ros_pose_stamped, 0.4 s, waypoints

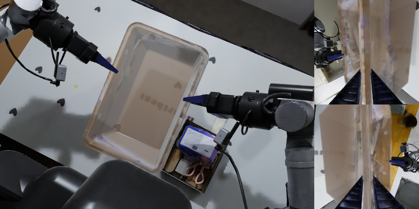R 378 -12 271, -21 82 -53, -25 48 84, 20. L 362 218 269, -7 -85 -52, 19 50 -85, 20. Camera 149 -32 1105, 21 11 -97, 45 -89 0
right_pose: {position: {x: 0.3775, y: -0.0117, z: 0.2710}, orientation: {x: 0.163, y: -0.859, z: -0.484, w: 0.033}}
right_gripper: {position: 0.0203}
left_pose: {position: {x: 0.3620, y: 0.2177, z: 0.2692}, orientation: {x: 0.099, y: 0.865, z: -0.492, w: 0.018}}
left_gripper: {position: 0.0204}

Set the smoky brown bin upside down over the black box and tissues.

right_pose: {position: {x: 0.4328, y: 0.0038, z: 0.3116}, orientation: {x: 0.261, y: -0.840, z: -0.447, w: -0.164}}
right_gripper: {position: 0.0004}
left_pose: {position: {x: 0.4189, y: 0.2335, z: 0.3098}, orientation: {x: 0.211, y: 0.843, z: -0.451, w: 0.203}}
left_gripper: {position: 0.0006}
